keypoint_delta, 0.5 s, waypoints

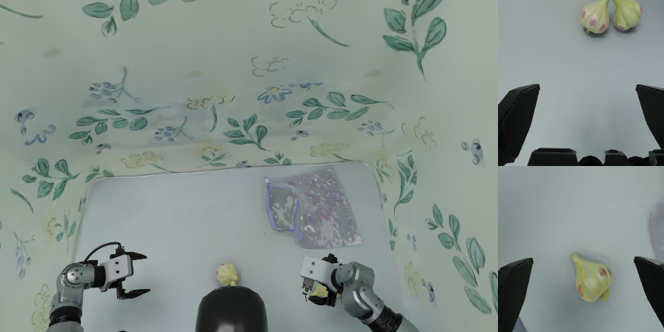R 156 934 168, -38 92 12, 34 2 94, 82. L -281 915 184, 73 66 18, 22 2 -98, 78. Camera 1070, -1 88 48, 100 2 0

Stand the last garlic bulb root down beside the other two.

R469526504606523468534515488 L500500500501500496499500504
